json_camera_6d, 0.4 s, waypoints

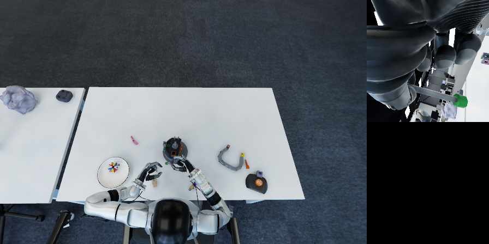R -59 205 900, -89 1 -46, -12 -97 21, 5, tips -42 82 124, -38 101 124, -32 75 77, -47 78 73, -57 81 60. L -111 237 912, 100 -4 -2, -4 -97 26, 21, tips 14 79 130, 12 114 129, 14 81 76, 29 84 75, 42 84 66. Camera 1121, 2 -48 -88
{"right": {"position": [-0.059, 0.205, 0.900], "rotation": [0.449, -0.245, -0.859, -0.122, -0.969, 0.213], "gripper": 0.005, "thumb": [-0.042, 0.082, 0.124], "index": [-0.038, 0.101, 0.124], "middle": [-0.032, 0.075, 0.077], "ring": [-0.047, 0.078, 0.073], "little": [-0.057, 0.081, 0.060]}, "left": {"position": [-0.111, 0.237, 0.912], "rotation": [0.029, 0.258, 0.966, -0.036, -0.965, 0.259], "gripper": 0.021, "thumb": [0.014, 0.079, 0.130], "index": [0.012, 0.114, 0.129], "middle": [0.014, 0.081, 0.076], "ring": [0.029, 0.084, 0.075], "little": [0.042, 0.084, 0.066]}}

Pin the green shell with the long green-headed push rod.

{"right": {"position": [-0.019, 0.180, 0.897], "rotation": [0.649, -0.355, -0.673, -0.224, -0.934, 0.276], "gripper": 0.000, "thumb": [-0.042, 0.082, 0.125], "index": [-0.038, 0.101, 0.124], "middle": [-0.032, 0.075, 0.077], "ring": [-0.047, 0.078, 0.073], "little": [-0.057, 0.081, 0.060]}, "left": {"position": [-0.107, 0.207, 0.917], "rotation": [0.504, 0.533, 0.679, 0.060, -0.806, 0.589], "gripper": 0.028, "thumb": [0.014, 0.078, 0.131], "index": [0.011, 0.115, 0.130], "middle": [0.014, 0.081, 0.076], "ring": [0.029, 0.084, 0.075], "little": [0.042, 0.084, 0.066]}}
